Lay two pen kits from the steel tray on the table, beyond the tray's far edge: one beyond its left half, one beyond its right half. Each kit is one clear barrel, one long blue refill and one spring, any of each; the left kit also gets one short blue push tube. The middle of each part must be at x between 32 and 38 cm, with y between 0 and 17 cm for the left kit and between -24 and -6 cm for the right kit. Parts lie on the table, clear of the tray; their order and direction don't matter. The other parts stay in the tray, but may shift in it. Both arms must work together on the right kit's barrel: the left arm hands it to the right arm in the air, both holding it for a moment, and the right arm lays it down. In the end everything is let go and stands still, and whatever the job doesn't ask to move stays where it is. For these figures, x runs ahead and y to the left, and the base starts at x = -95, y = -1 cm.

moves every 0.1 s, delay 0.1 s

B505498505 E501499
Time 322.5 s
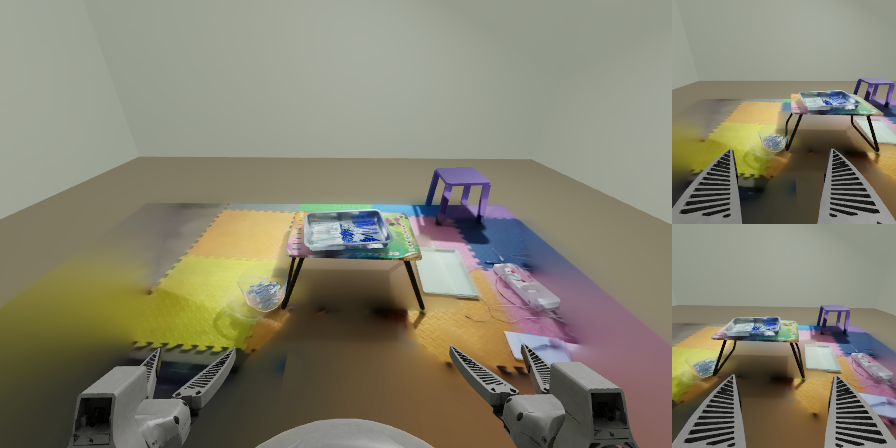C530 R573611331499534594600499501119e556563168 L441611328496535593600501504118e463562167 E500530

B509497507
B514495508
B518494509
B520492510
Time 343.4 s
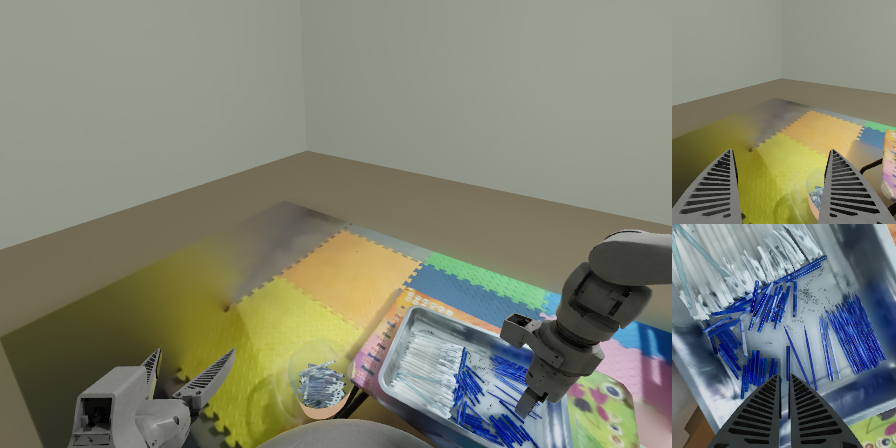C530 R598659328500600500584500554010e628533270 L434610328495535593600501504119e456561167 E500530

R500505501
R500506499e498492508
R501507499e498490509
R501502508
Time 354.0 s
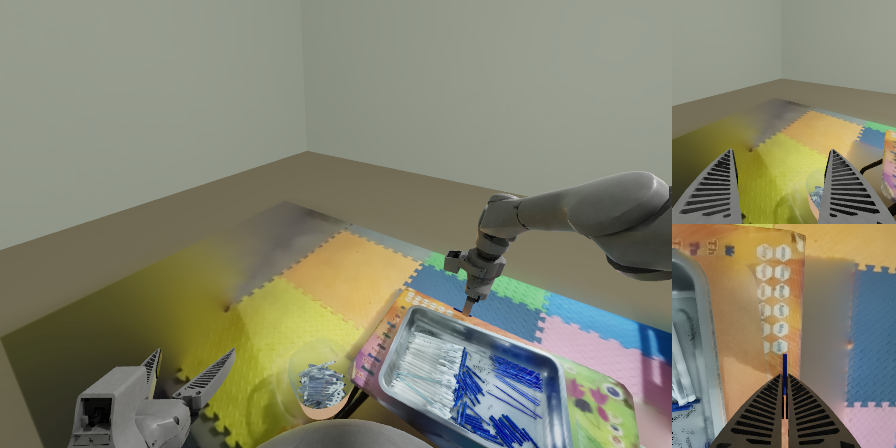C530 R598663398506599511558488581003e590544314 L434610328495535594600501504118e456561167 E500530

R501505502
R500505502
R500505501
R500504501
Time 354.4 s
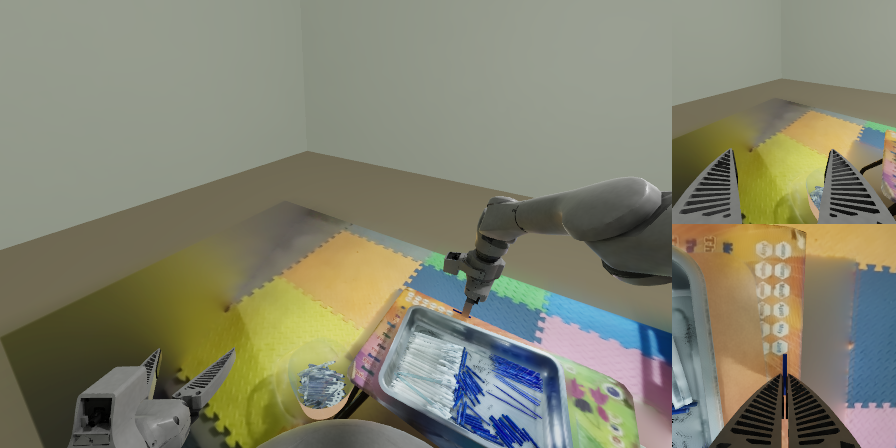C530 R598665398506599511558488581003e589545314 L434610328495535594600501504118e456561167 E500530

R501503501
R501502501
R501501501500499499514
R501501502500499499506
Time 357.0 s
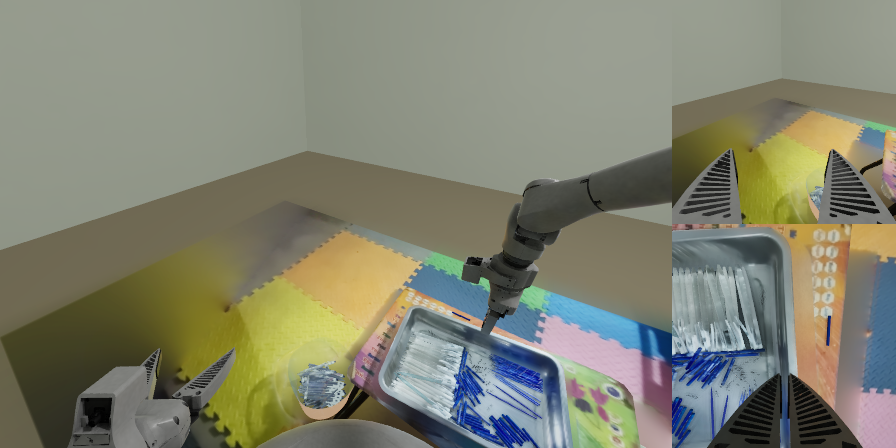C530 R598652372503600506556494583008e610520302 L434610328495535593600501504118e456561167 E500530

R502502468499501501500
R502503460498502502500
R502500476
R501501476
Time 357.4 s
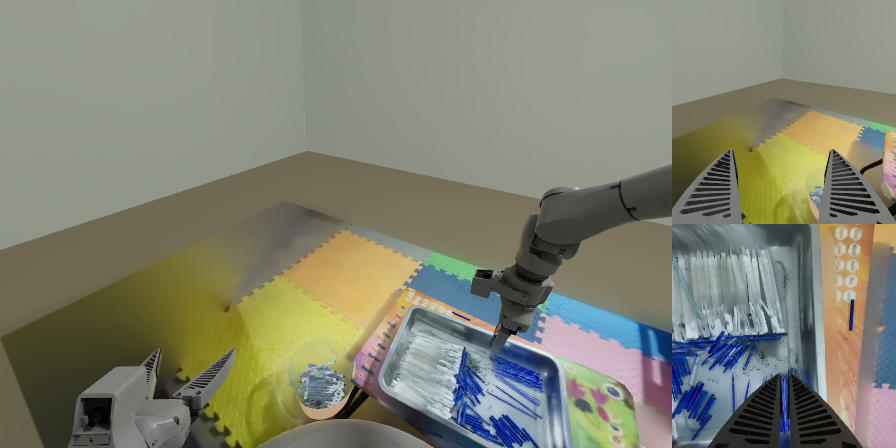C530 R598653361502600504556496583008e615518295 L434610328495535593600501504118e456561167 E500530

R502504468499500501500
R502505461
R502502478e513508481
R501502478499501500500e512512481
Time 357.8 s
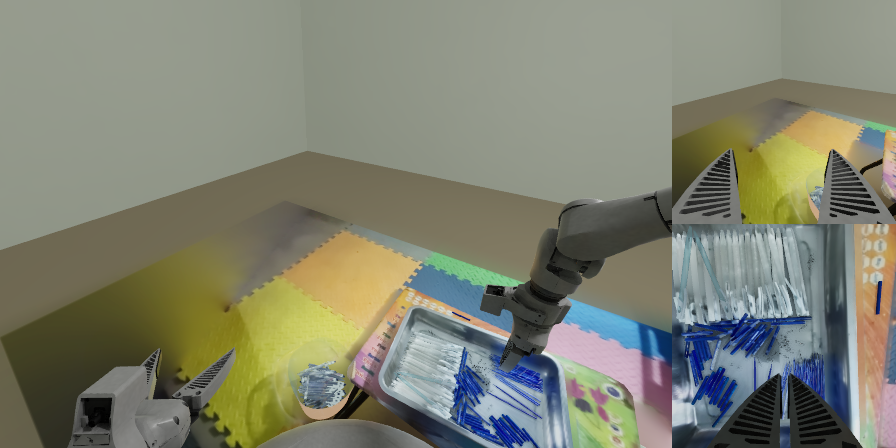C530 R599654349501600503556497583008e620518288 L434610328495535593600501504118e456561167 E500530

R502506471
R502508469498501501500
R502504478
R501502486
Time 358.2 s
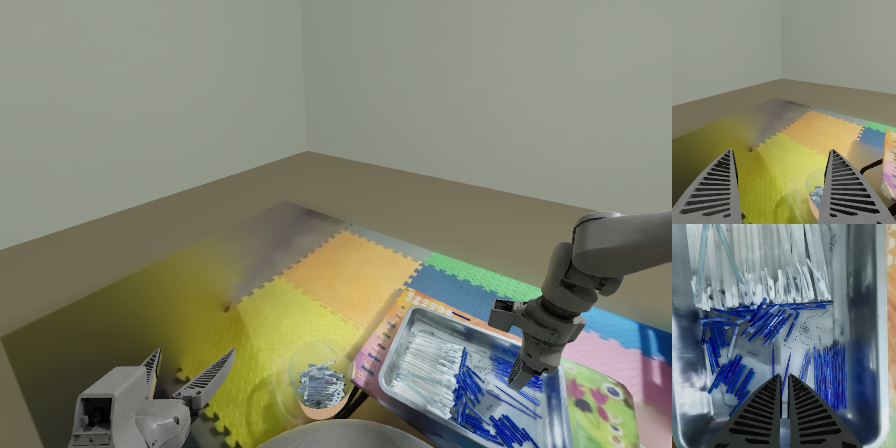C530 R599657339500600501556499583008e624521281 L434610328495535593600501504118e456561167 E500530

R501505492e505512490
R502508495e503514494
R501512490
R501510491
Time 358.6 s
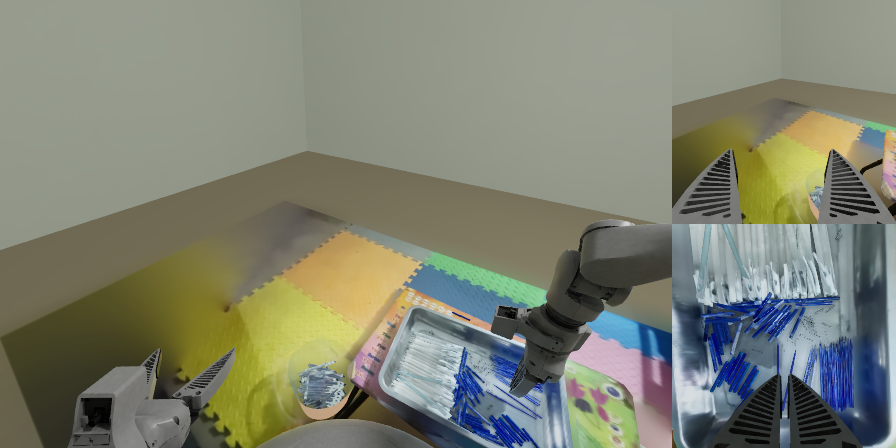C530 R599658337500600502556499583008e626524277 L434610328495535593600501504118e456561167 E500530

R501507496
R500506497499500500500
R500506497
R500506497e501506498
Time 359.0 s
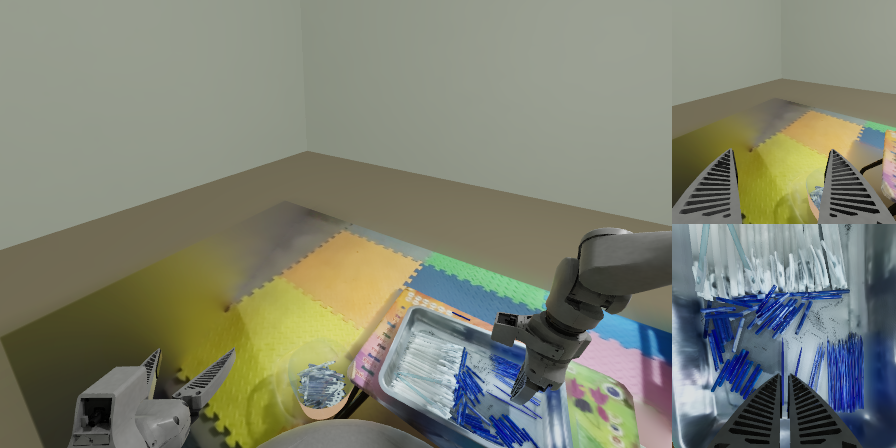C530 R600661335500600501556499583008e626526277 L434610328495535593600501504118e456561167 E500530

R500505497e501507497
R502505495
R501502495
R501501497
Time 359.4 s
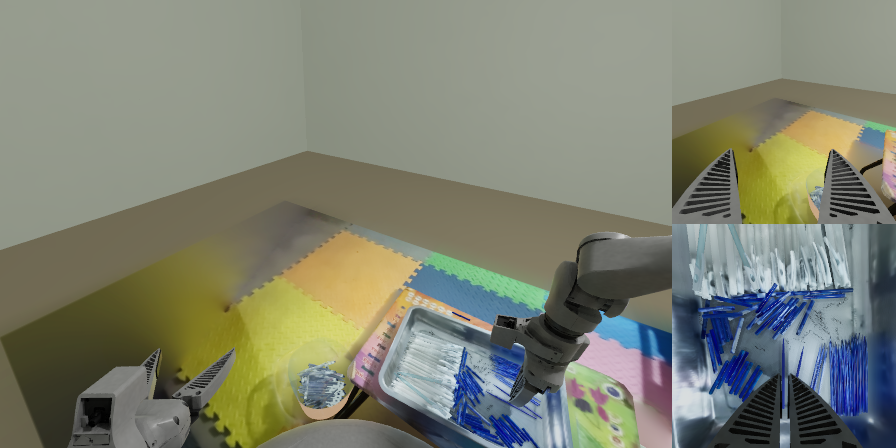C530 R599663335500600501556499583008e626527277 L434610328495535593600501504118e456561167 E500530

R501500498
R501500498
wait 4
R500503500
R500505500
R500505500
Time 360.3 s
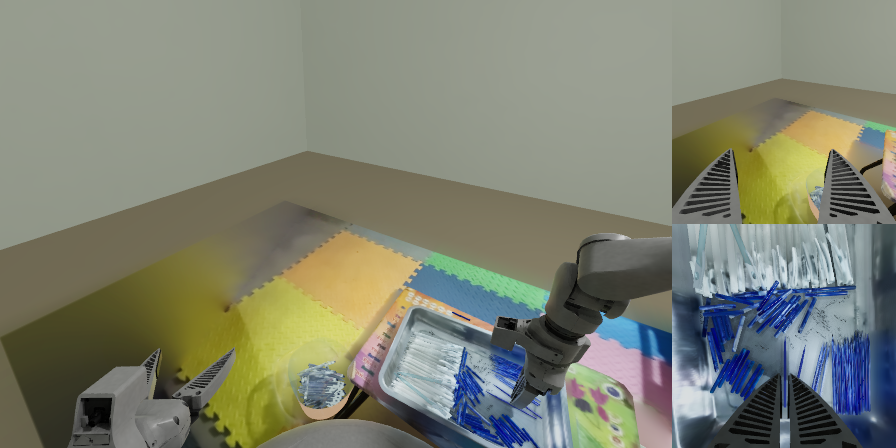C530 R600663334500600500556500583008e626527277 L434610328495535593600501504118e456561167 E500530

R499504502
R498505502
R498504502
R498504501
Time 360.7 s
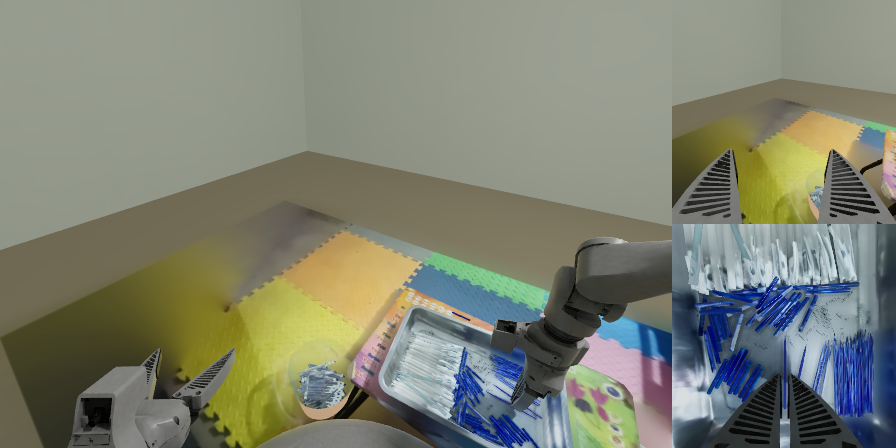C530 R600665333501600500556500583008e626528278 L434610328495535593600501504118e456561167 E500530

R498503502
R498503501
R498503501
R498502501
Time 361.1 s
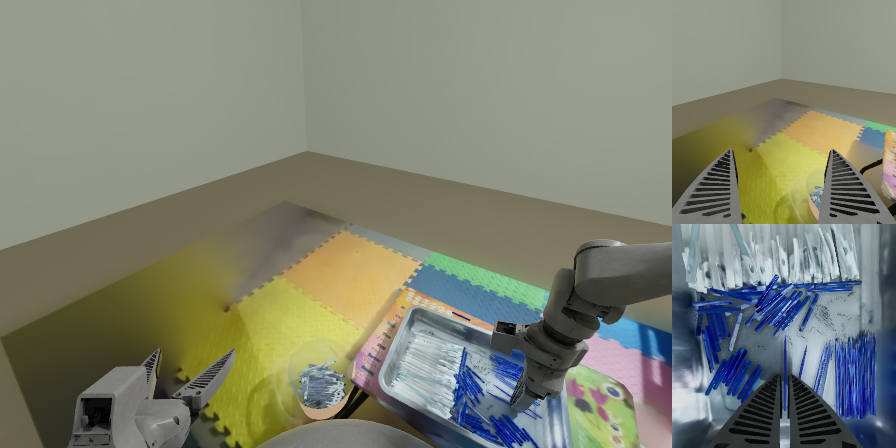C530 R600666333501600500556500583008e626529278 L434610328495535593600501504118e456561167 E500530

R497502502
R497501502
R498501502
R498500501
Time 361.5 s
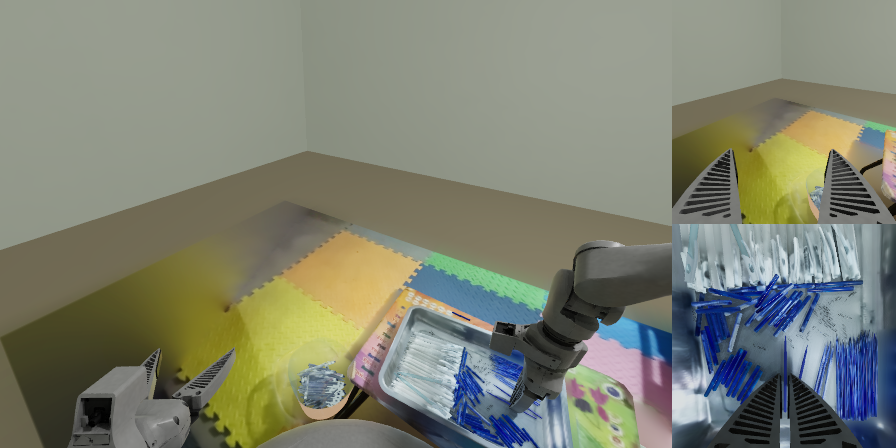C530 R600666334501600500556500583008e626529278 L434610328495535593600501504118e456561167 E500530

R498500501
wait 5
R500501500
hold
R500501500
R500502500
R500502500500500501495
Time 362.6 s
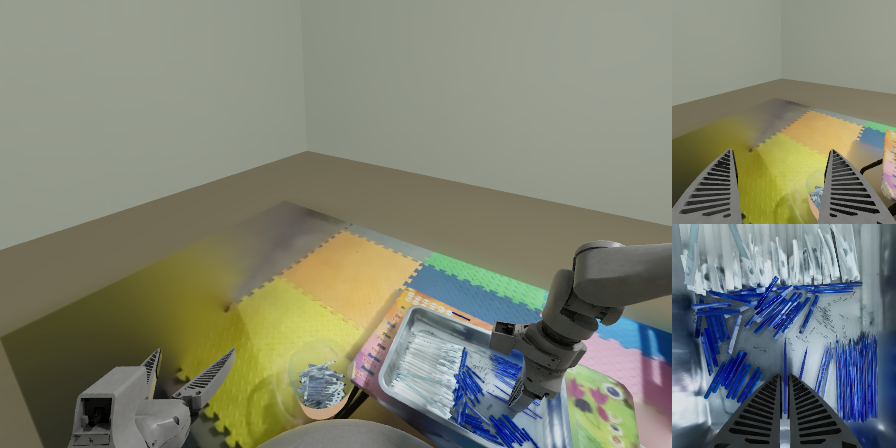C530 R600667334500600500556500583008e626529278 L434610328495535593600501504118e456561167 E500530

R500501499500500501495
R501501498
R502501498
R502501498
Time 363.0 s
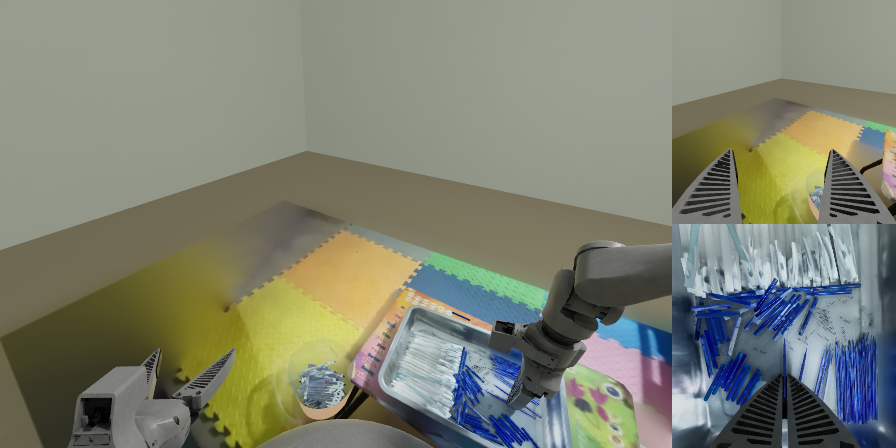C530 R599667334499600501557500582002e626529278 L434610328495535593600501504118e456561167 E500530

R502497498
R502493498
R501482500
R501473500
R501480502
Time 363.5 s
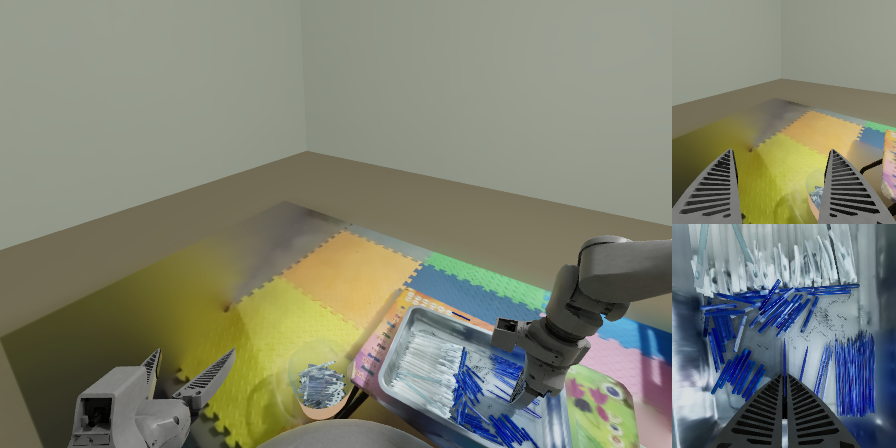C530 R599663333499600500557501582002e626528277 L434610328495535593600501504118e456561167 E500530

R501491503
R502498500
R502500499
R502500499
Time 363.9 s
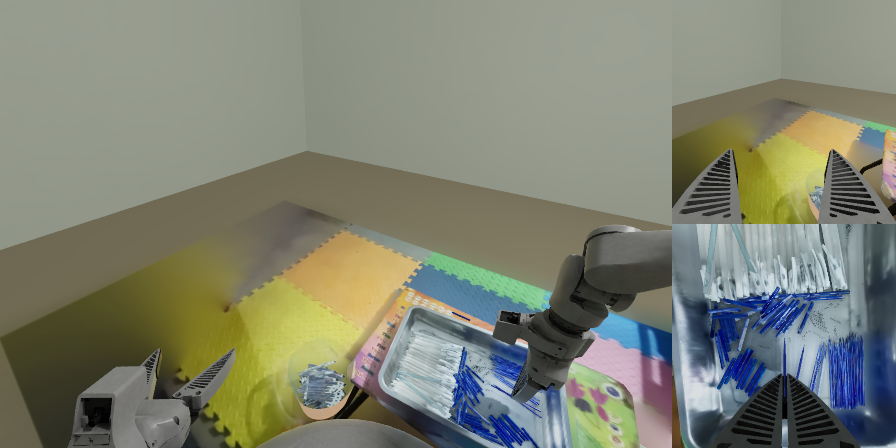C530 R599659334499600501557500582002e627526275 L434610328495535593600501504118e456561167 E500530

R502500499
hold
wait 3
R498498508501500499500
R496496516502500498500
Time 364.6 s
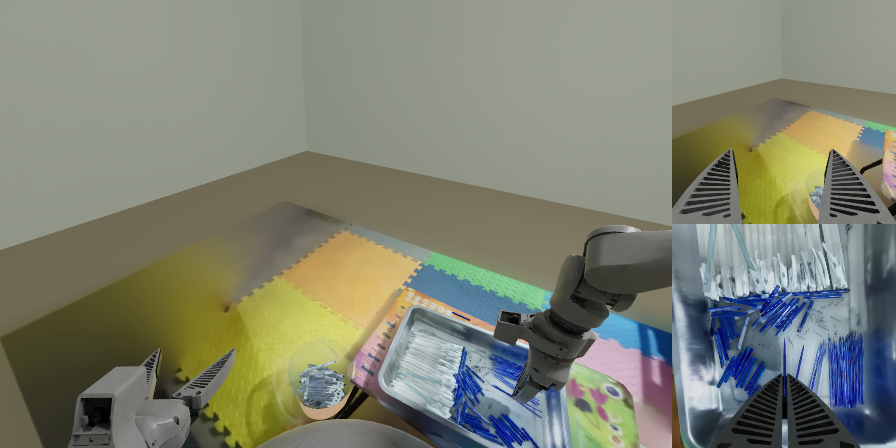C530 R599659334499600501556500583002e626526276 L434610328495535593600501504118e456561167 E500530

R492495525503500498500
R491494530503500497500
R491494531503500497500
R491495531503500497500
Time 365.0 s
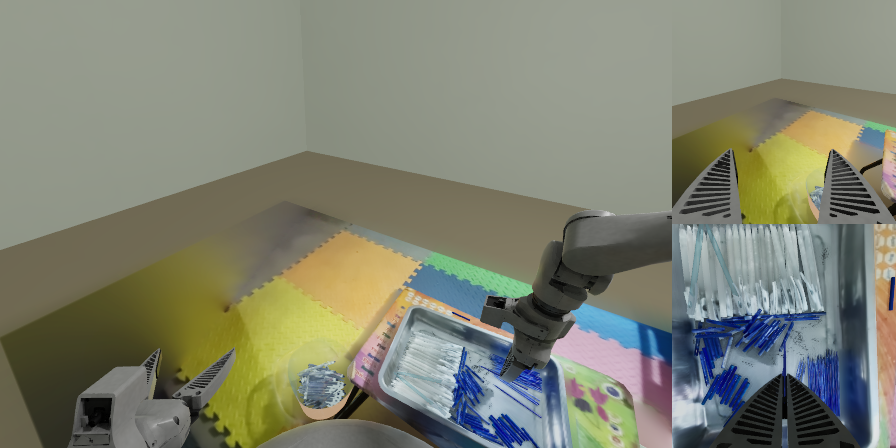C530 R596656346502600506556494583002e624525283 L434610328495535593600501504118e456561167 E500530

R490496532504501497500
R490495533504501497500
R494498518
R493499520501500498500
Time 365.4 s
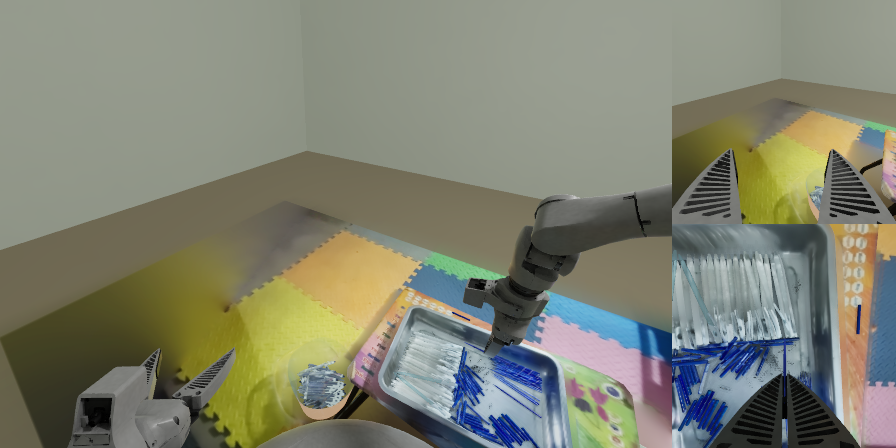C530 R593653358506599511556487582002e618524292 L434610328495535593600501505118e456561167 E500530

R490498528502501498500
R488497535504500497500
R493500520
R492501520
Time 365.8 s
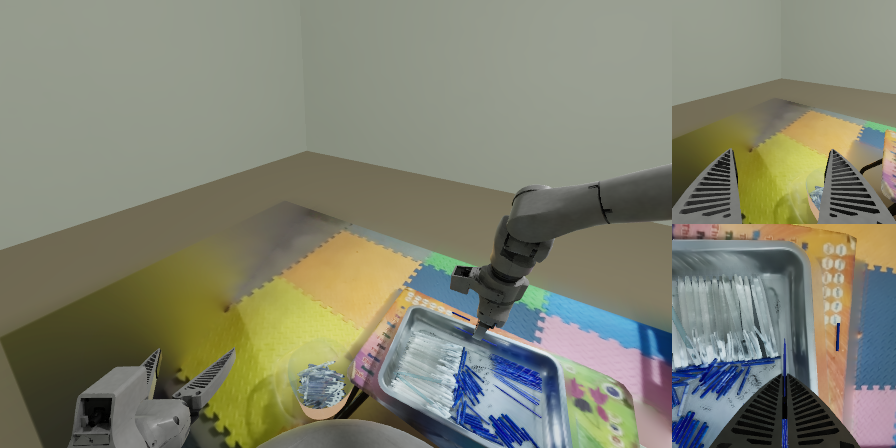C530 R590651369509598515556482581002e613524299 L434610328495535593600501505118e456561167 E500530

R489500529501501499500
R485499536
R488502520
R489502522501500500500
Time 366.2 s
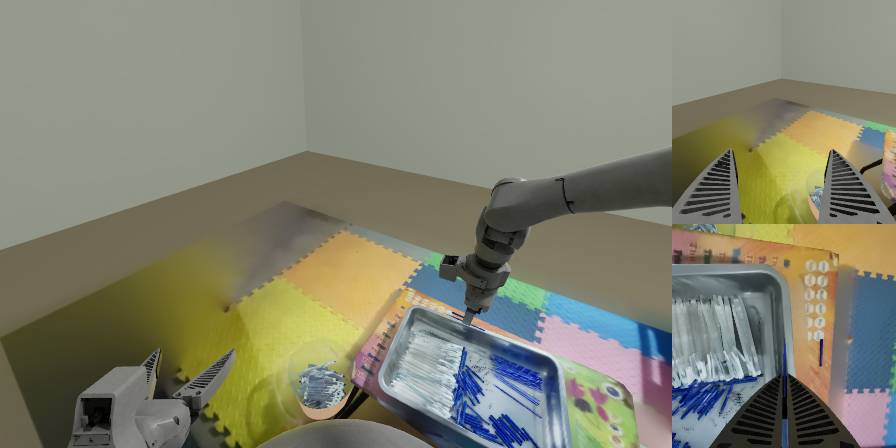C530 R587650380511598516556480580002e606526306 L434610328495535593600501505118e456561167 E500530

R487502531502500499500
R485501537503500499500
R489502523
R489503523
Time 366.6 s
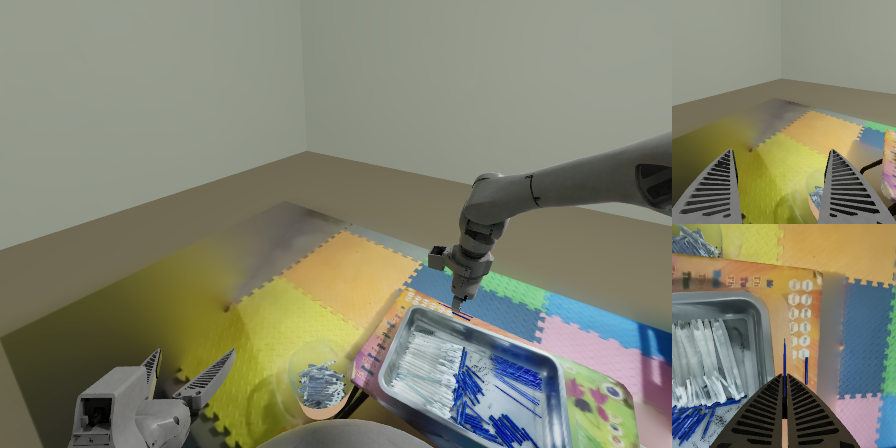C530 R584650391513597519556477579002e598528311 L434610328495535593600501505118e456561167 E500530

R487503531502499500500
R485503538503499499500
R488504523
R490513519
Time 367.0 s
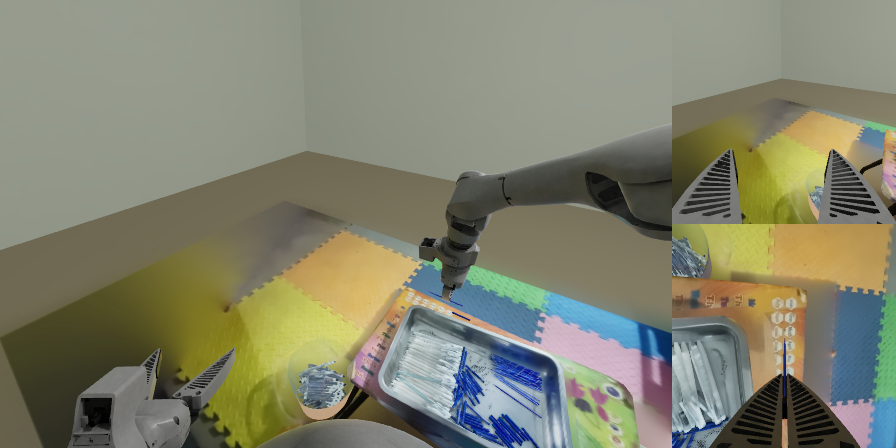C530 R581650402514597521556475579002e589533316 L434610328495535593600501505118e456561167 E500530

R493519521
R493521520501499500500
R496522511
R498521504
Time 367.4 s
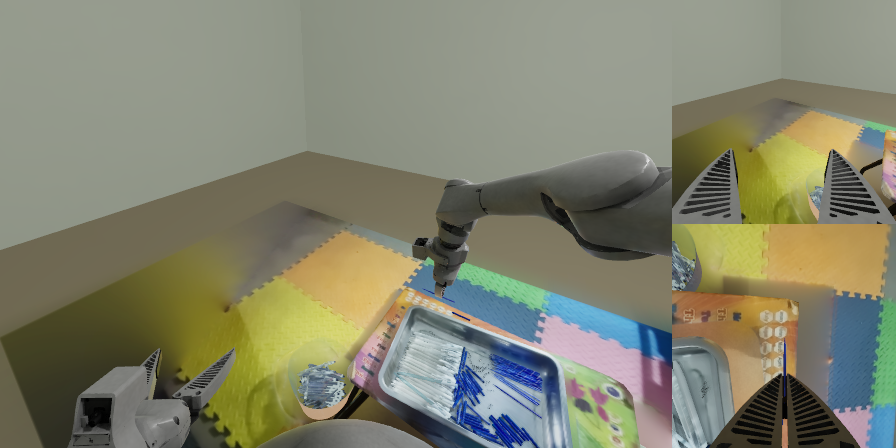C530 R580656409514596522556474579002e581541318 L434610328495535593600501504118e456561167 E500530

R499518502
R499515502
R499512501
R498510501
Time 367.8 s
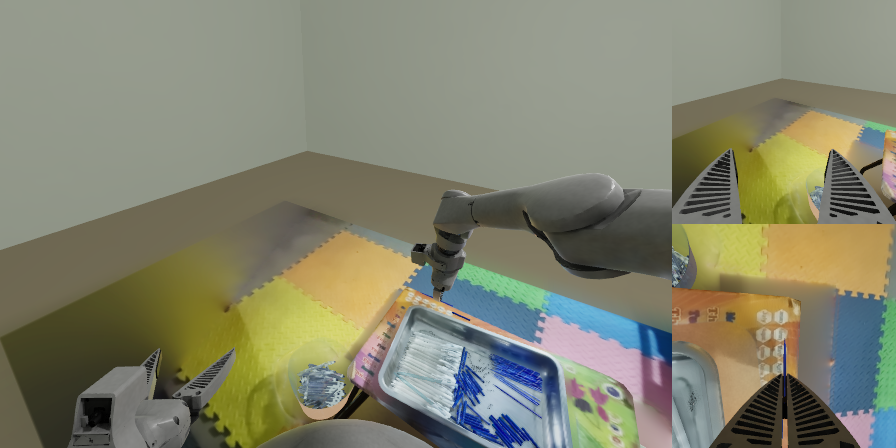C530 R580661411514596522556474579002e577547318 L434610328495535593600501504118e456561167 E500530

R498507501
R497506500
R498507500
R498507500
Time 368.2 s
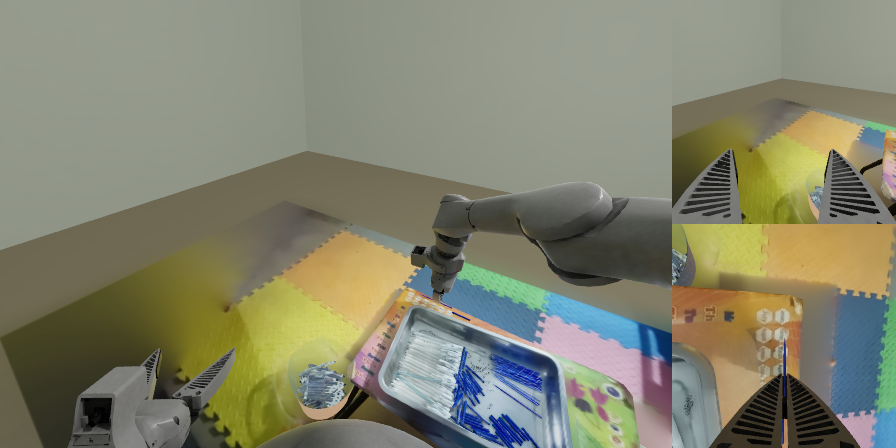C530 R580663411514596522556474579002e576549318 L434610328495535593600501504118e456561167 E500530

R497506500
R497505500
R497505500
R498504500
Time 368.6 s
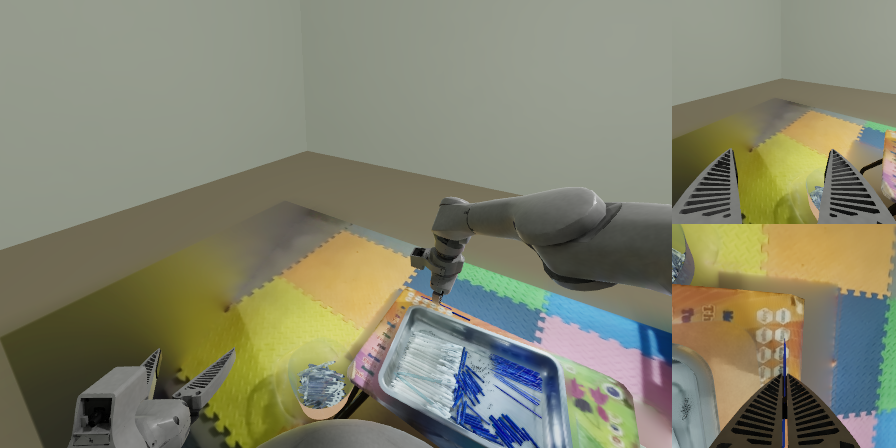C530 R580665411514596522556474579002e575551318 L434610328495535593600501504118e456561167 E500530

R498503501
R497503501500500500508
R497503500500500500508
R497503499500499500507
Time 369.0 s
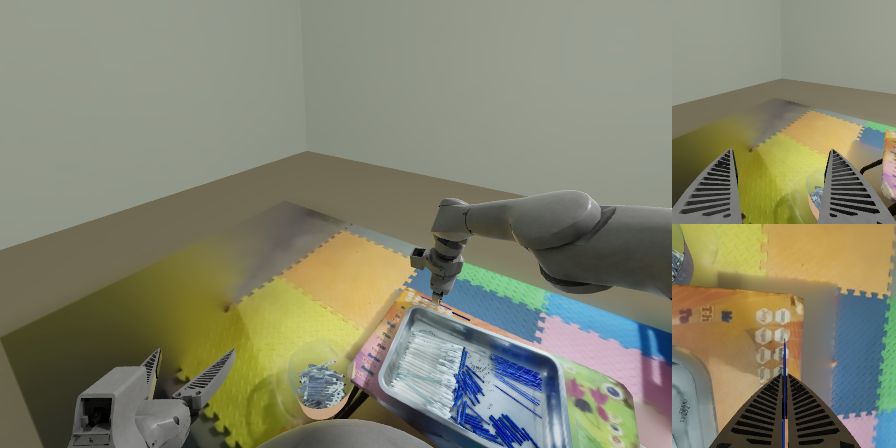C530 R580665411515596522556474579004e574552317 L434610328495535593600501504118e456561167 E500530

R499502499
hold
R499499502
R499499502
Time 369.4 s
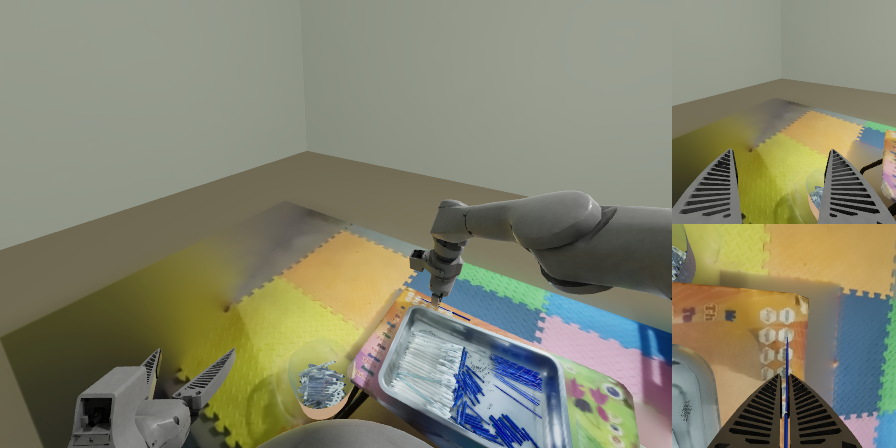C530 R580666410514597522555474579008e574552317 L434610328495535593600501504118e456561167 E500530

hold
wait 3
R498492498
R497484496
R497468488
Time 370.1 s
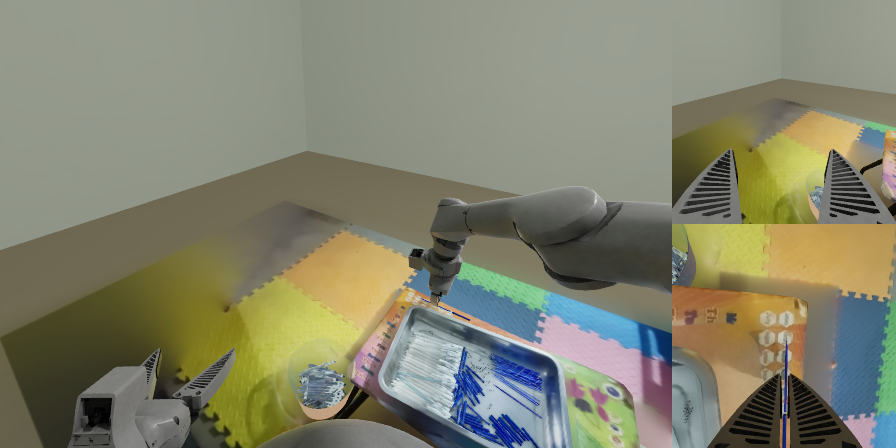C530 R579664410515596522554473580008e576549318 L434610328495535593600501504118e456561167 E500530

R496457481500502501500
R499466481500510502500
R502481484500517503500
R504494480499519503500
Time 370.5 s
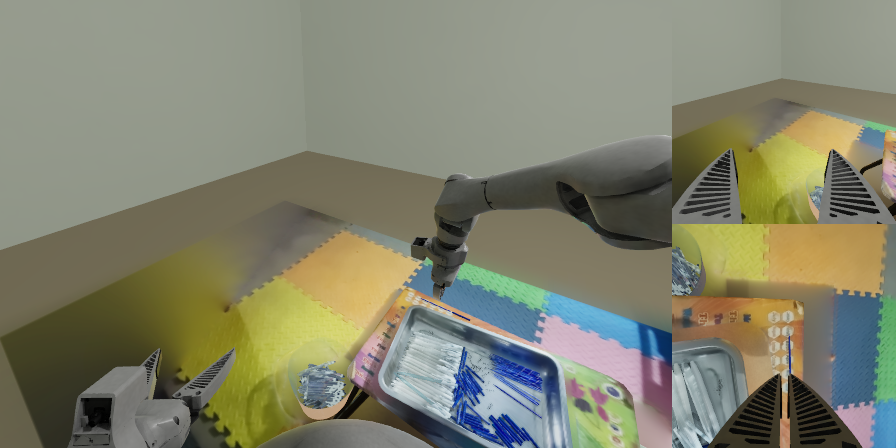C530 R577652405515597522561474575008e585536318 L434610328495535593600501504118e456561167 E500530

R504498477499519503500
R505502474498519503500
R506504472498519503500
R506505472498520503500
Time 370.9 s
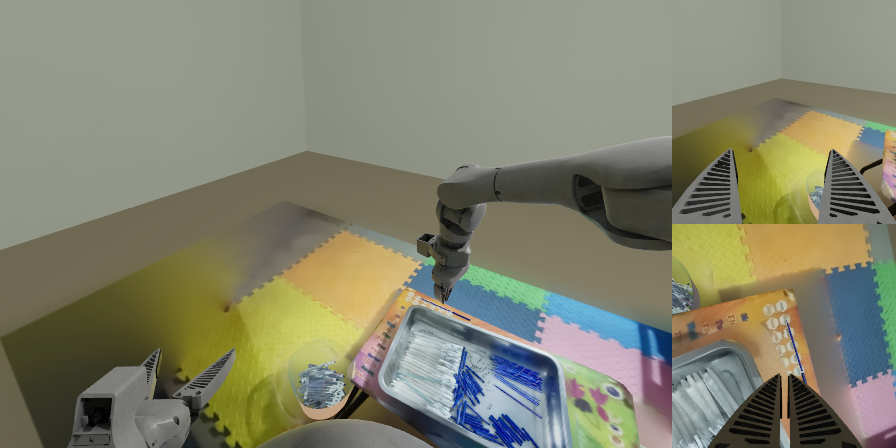C530 R577650398515597518580477556008e587537317 L434610328495535593600501504118e456561167 E500530

R506505471498519503500
R506505471498519503500e518498491
R506504472498519503500e520494490
R504498481501519503500
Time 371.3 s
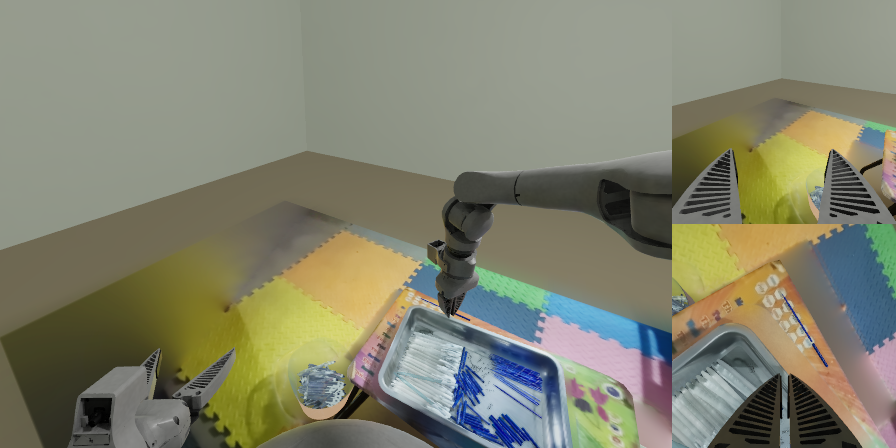C530 R579652386515598512593482532008e593539314 L434610328495535593600501504118e456561167 E500530

R503499480501519503500
R505501477500519503500
R504501478500519503500
R504501478500519504500
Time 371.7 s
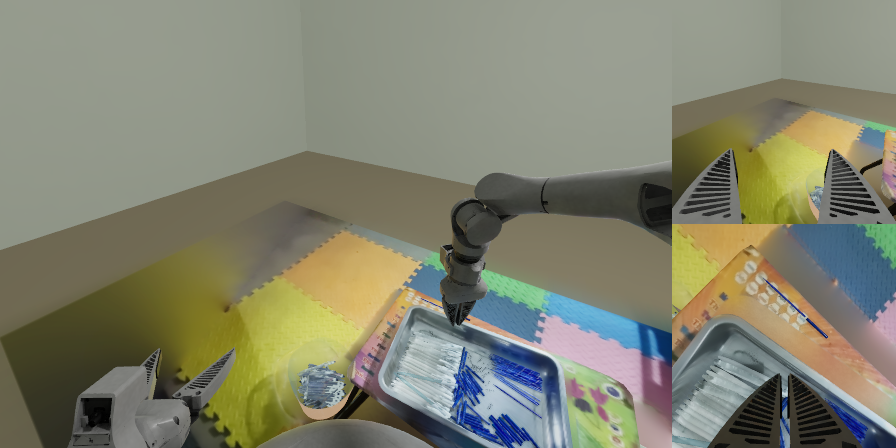C530 R580651378514599508599485506008e602537308 L434610328495535593600501504118e456561167 E500530

R503502477500519504500e520488485
R504502475500519503500e520485483
R501497478501519503500
R501499473501519504500
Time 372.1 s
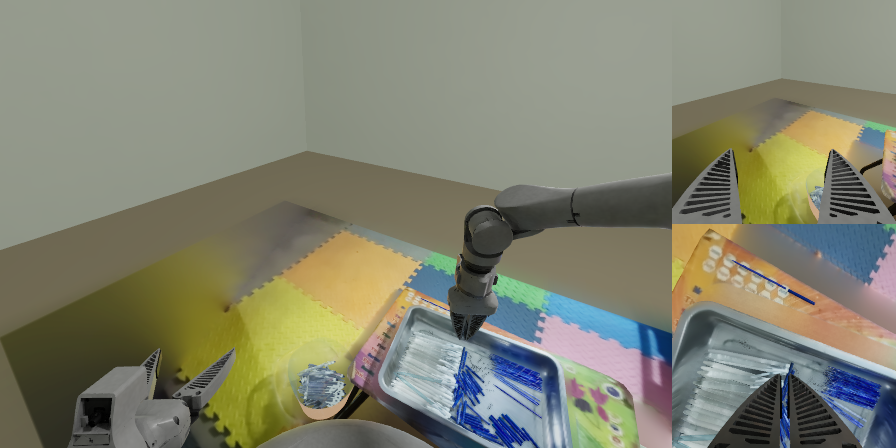C530 R581652368512599505597489480008e610534302 L434610328495535593600501504118e456561167 E500530

R503503468500519504500
R503504466500519504500e520491474
R503504466500520504500e519490474
R499499473502519504500
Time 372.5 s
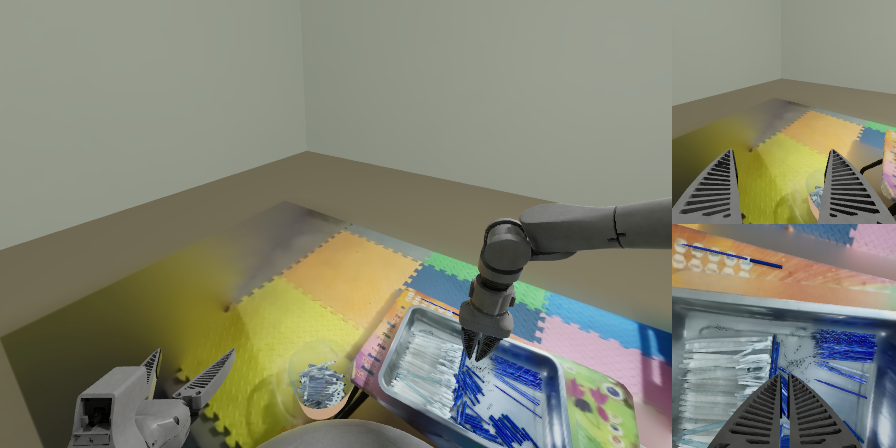C530 R583655355509600501589493455008e618533292 L434610328495535593600501504118e456561167 E500530

R500501472501519504500
R502504467500520504500
R502504468500519504500
R500502479500512503500e507495483
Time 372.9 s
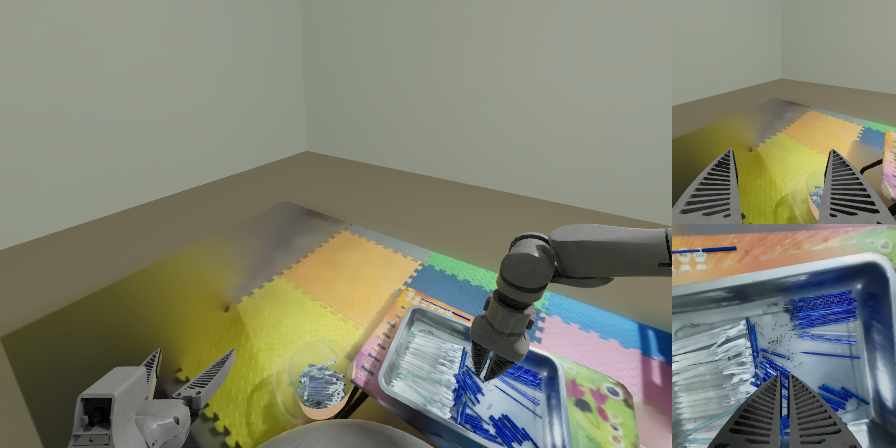C530 R583656343505600501574497433008e624533280 L434610328495535593600501504118e456561167 E500530

R499503484500511503500e505493488
R498499492502512503500
R498501489501511503500
R498506491500507502500
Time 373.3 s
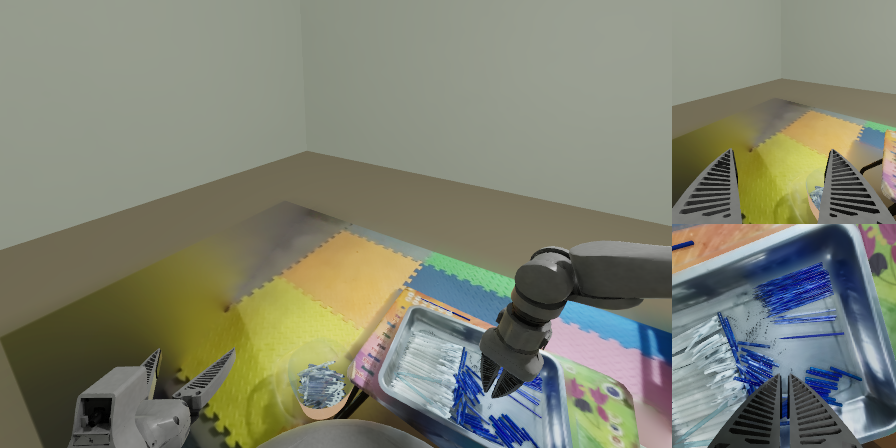C530 R584657336502600500562499422008e627532274 L434610328495535593600501504118e456561167 E500530

R498508495500503501500e500495503
R498510495e499493506
R499504502
R499504502
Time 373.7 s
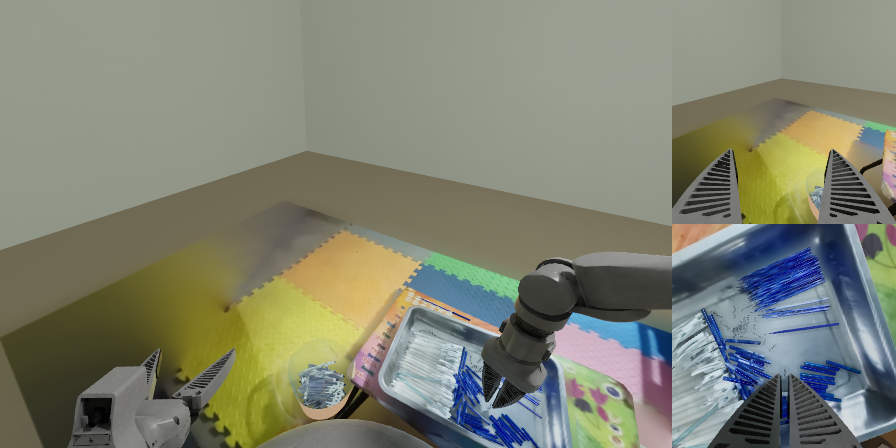C530 R584660333501600500559499419008e627532273 L434610328495535593600501504118e456561167 E500530

R499506499
R499507497
R499507497
R499506498
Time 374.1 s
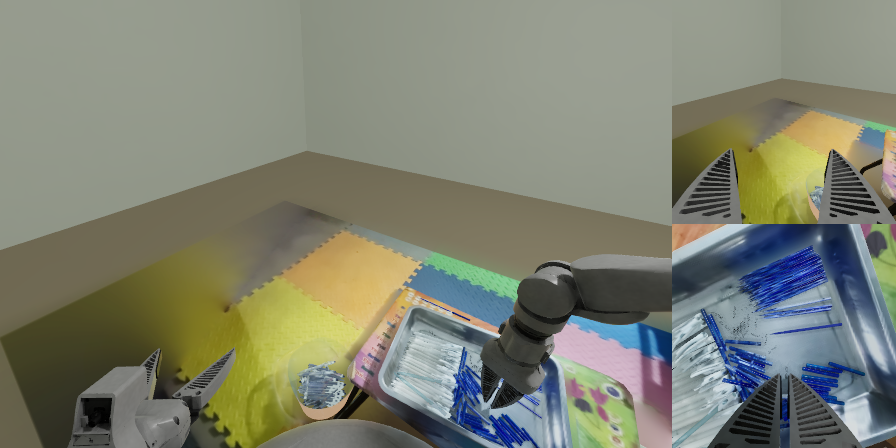C530 R584662333501600500559500419008e627532273 L434610328495535593600501504118e456561167 E500530

R500504498
R500502499
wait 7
R501503501
R502505502
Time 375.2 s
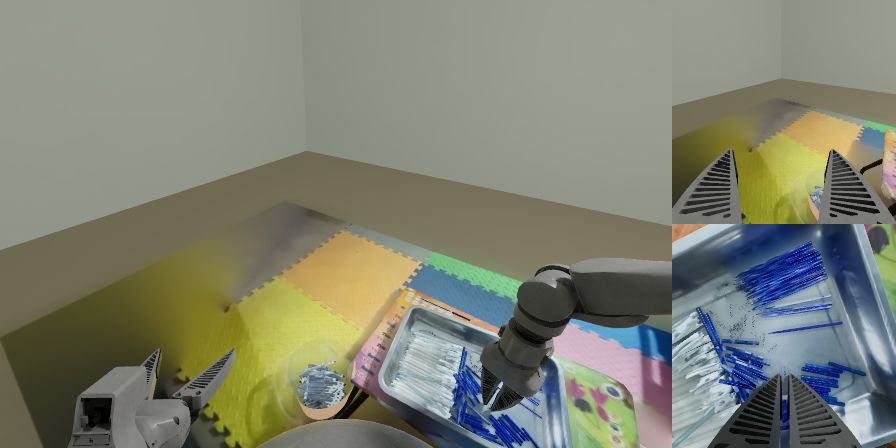C530 R584663333501600500559500419008e627532274 L434610328495535593600501504118e456561167 E500530

R501504502
R500503502500498500500
R500503502
R501503502
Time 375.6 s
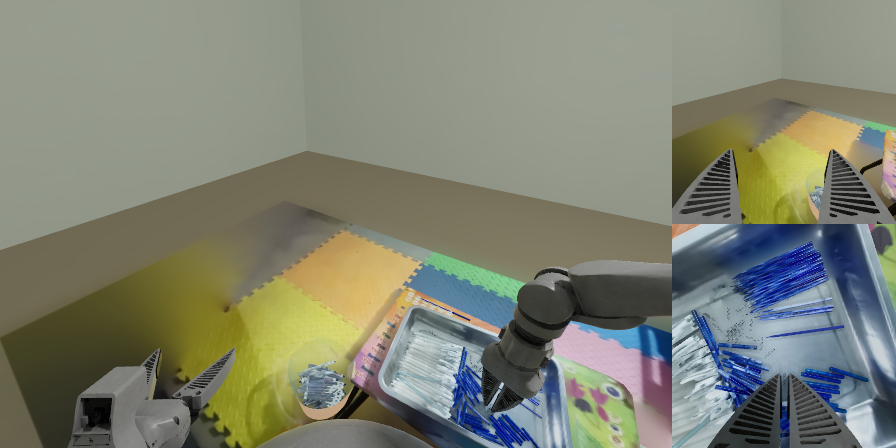C530 R585665333501600500559500419008e627532274 L434610328495535593600501504118e456561167 E500530

R500502503
R499502502
R498502501
R498502501
